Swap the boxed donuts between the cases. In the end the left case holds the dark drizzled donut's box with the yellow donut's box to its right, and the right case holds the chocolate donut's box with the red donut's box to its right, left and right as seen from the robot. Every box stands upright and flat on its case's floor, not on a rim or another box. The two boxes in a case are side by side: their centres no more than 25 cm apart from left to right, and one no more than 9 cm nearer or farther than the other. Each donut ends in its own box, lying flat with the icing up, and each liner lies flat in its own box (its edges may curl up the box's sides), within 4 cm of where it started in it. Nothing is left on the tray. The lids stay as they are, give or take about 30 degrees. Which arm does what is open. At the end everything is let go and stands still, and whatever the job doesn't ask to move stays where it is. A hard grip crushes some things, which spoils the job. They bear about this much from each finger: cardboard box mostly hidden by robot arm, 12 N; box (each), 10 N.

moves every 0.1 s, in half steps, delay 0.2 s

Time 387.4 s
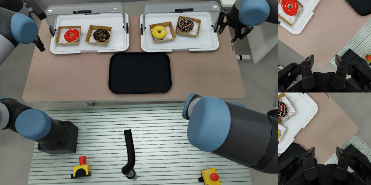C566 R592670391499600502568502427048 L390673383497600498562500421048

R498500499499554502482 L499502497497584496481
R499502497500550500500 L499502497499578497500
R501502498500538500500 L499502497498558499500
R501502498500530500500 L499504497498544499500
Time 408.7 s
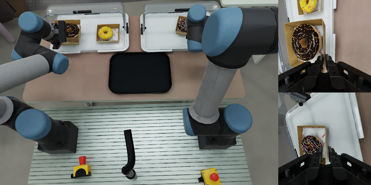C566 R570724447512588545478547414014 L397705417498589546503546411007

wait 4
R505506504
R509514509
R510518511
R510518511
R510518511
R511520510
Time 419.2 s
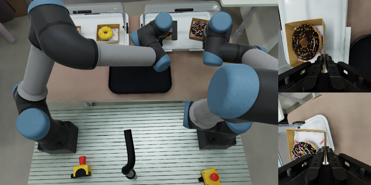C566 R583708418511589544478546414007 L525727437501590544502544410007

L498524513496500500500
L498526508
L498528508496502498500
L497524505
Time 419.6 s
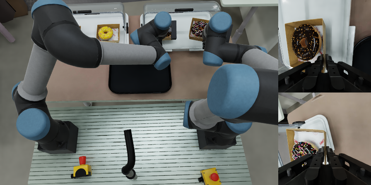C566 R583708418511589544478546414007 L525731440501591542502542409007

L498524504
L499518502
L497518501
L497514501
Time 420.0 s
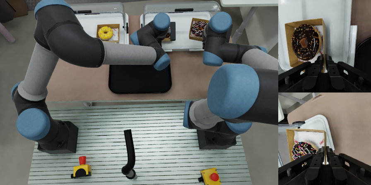C566 R583708418511589544478546414007 L525735441502591541502541409007

L498512499
L498508499
L496506498
L496504498498500499507
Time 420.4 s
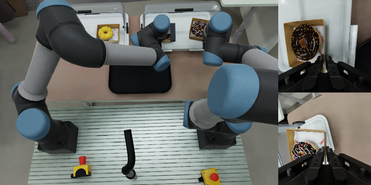C566 R583708418511589544478546414007 L525737441502591541502541409007

L496504498498500499507
L498502499498500499507
hold
hold
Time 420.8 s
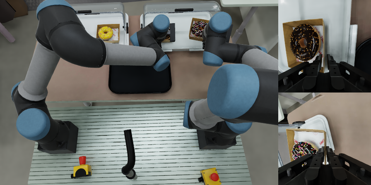C566 R583708418511589544478546414007 L525738441503591540502540408013

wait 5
L498496499
L499490497
L501480494
L502474492
L499464488
L495456487
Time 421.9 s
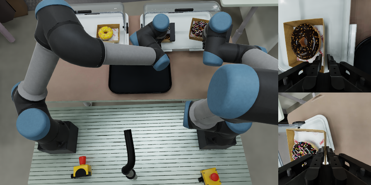C566 R583708418511589544478546414007 L525737441503592540502540408014

L480450477
L467450471
L450446461
L443442457
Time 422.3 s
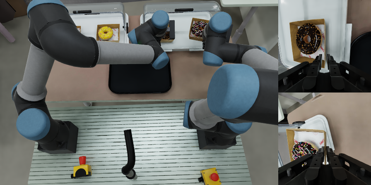C566 R583708418511589544478546414007 L522729438503592540502540408014

L433436450
L430434447
L436440452
L446450459
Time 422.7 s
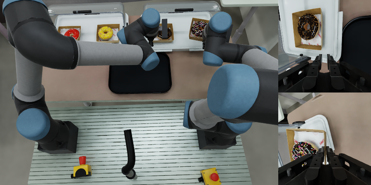C566 R583708418511589544478546414007 L513720431503592540502540408014

L463464471
L473472478
L487486490
L494492493
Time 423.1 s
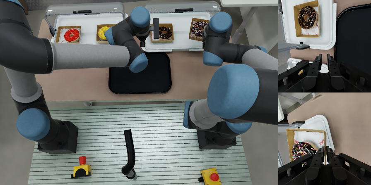C566 R583708418511589544478546414007 L502711423503592540502540408014

hold
hold
hold
hold
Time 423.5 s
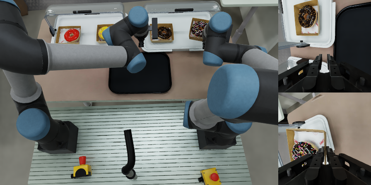C566 R583708418511589544478546414007 L501710422503592540502540408014

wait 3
L485504508
L443512533
L381522561499498502500
L317532582
L267538585
L231542572503498499500
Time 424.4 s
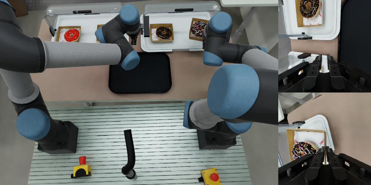C566 R583708418511589544478546414007 L487712429502592540502540408014

L210540547
L209536517506498501500
L221532487508498502500
L251526466510498502500
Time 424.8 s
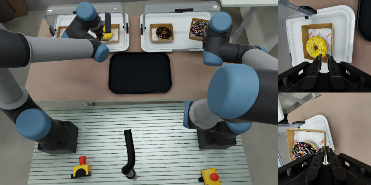C566 R583708418511589544478546414007 L444719440501591541503541409014

L292520453507500503500
L345512453505500503500
L405506466
L459502485
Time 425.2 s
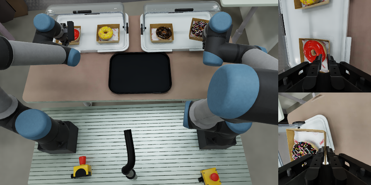C566 R583708418511589544478546414007 L394725434499589545503545411014

L490500498
hold
hold
hold
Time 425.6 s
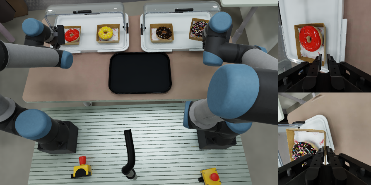C566 R583708418511589544478546414007 L385725431498589546503546411014

L501506507502500501500
L500514513
L500520518
L499520517
L499520515
L500522513
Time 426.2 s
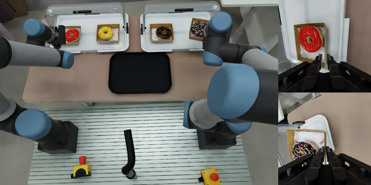C566 R583708418511589544478546414007 L385728433498588547503547412014

L500524513
L501524512
L499524511
L499524511
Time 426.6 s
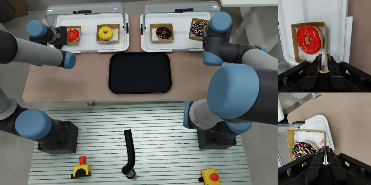C566 R583708418511589544478546414007 L385732435498588547503547412014

L499522511
L500520509
L501514507
L501512507
